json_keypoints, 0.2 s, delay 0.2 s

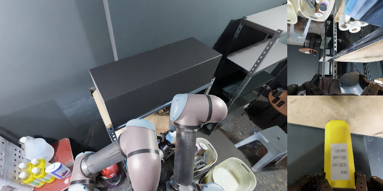R 668 -33 126, 67 65 -35, -69 72 1, 54. L 349 -191 81, 70 -65 -31, 68 73 0, 87. Camera -80 -4 989, 66 1 -75, -1 -100 -2
{"right": {"points": [587.3, -111.7, 167.8, 694.0, -60.2, 126.0, 642.4, -6.6, 126.4]}, "left": {"points": [265.5, -113.4, 118.3, 385.6, -151.9, 81.4, 312.7, -230.2, 80.9]}}

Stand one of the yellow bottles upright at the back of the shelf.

{"right": {"points": [588.4, -111.2, 166.3, 683.2, -47.3, 124.7, 655.3, -18.4, 125.0]}, "left": {"points": [265.4, -113.5, 118.3, 385.7, -151.9, 81.5, 312.4, -230.5, 81.1]}}
